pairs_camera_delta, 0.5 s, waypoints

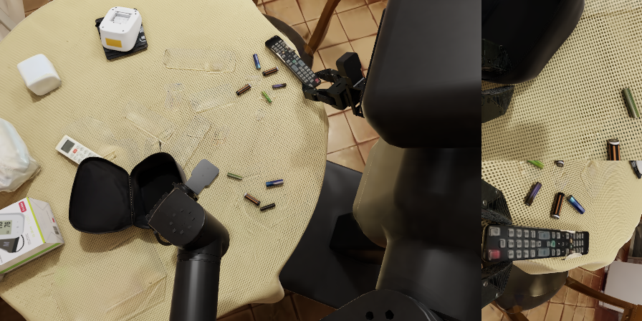R 208 -241 1027, -50 -41 77, 76 -63 16, 49. L -143 150 900, -4 22 97, 80 59 -11, 14. Camera 955, 0 -24 -97

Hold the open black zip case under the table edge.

R: position x=-45 y=+38 z=-10 rotation rx=+0.1 ry=+1.2 rz=+5.3 grip=-44 | L: position x=-1 y=-9 z=-35 rotation rx=+0.2 ry=-0.5 rz=-0.4 grip=+28
